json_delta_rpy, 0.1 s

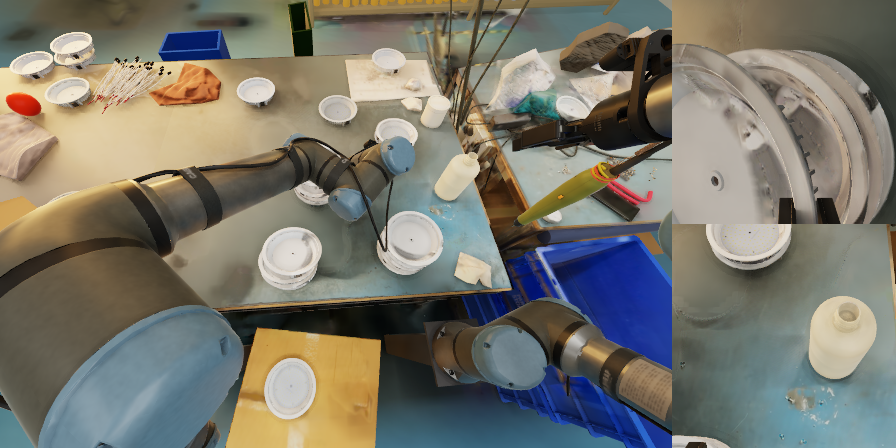R 372 -436 426, 48 3 -87, 3 -100 -2, 87. L 508 -58 146, 42 36 -83, -64 -53 -55, 13. Camera 67 -12 766, 42 -7 -91, -7 -100 4

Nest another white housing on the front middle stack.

{"left": {"position": {"x": 0.3, "y": 0.1, "z": -2.7}, "grip": 0.00}}
